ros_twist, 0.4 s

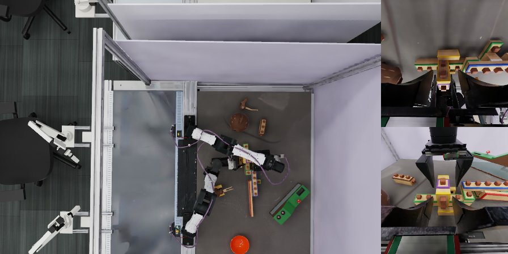R 328 134 66, 100 9 -1, 9 -100 1, 52. L 391 133 74, 1 -3 -100, 10 -99 3, 67. Camera 56 289 2009, -3 2 -100, 100 1 -3

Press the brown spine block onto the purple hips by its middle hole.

right_twist: {linear: {x: 0.020, y: 0.004, z: 0.007}, angular: {x: 0.00, y: 0.00, z: 0.00}}
right_gripper: {position: 0.052}
left_twist: {linear: {x: 0.000, y: -0.001, z: 0.001}, angular: {x: 0.01, y: 0.00, z: 0.00}}
left_gripper: {position: 0.067}
